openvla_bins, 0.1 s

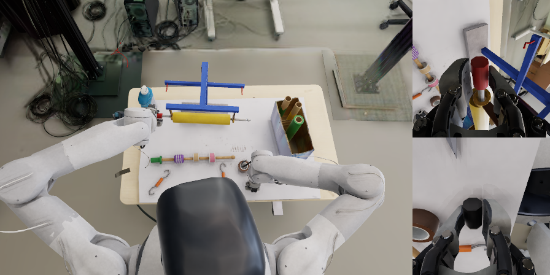R 192 200 1220, 0 40 92, 0 92 -40, 22. L -189 -81 1059, 3 -20 98, 4 -98 -20, 21. Camera 1213, 1 -40 -92

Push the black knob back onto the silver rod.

129 116 117 135 128 128 0 128 128 128 128 128 128 30
